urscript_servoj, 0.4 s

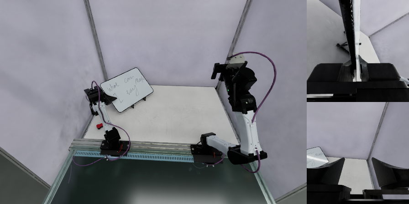R joints 16 37 86 -33 16 -12, 172 -312 533, 96 0 26, -4 -99 13, 88. L joints 38 121 45 77 74 -55, 396 398 105, 81 -59 1, -36 -48 80, 8. Camera -538 17 894, 75 4 -66, 6 -100 0
servoj([0.2853, 0.6528, 1.5041, -0.5706, 0.2848, -0.2140]) # right
rq_move(0) # right
servoj([0.6571, 2.1069, 0.7862, 1.3511, 1.2875, -0.9555]) # left
rq_move(232) # left

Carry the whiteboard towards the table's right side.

servoj([0.6576, 2.0417, 0.8017, 1.3111, 1.2896, -1.0526]) # left
rq_move(255) # left
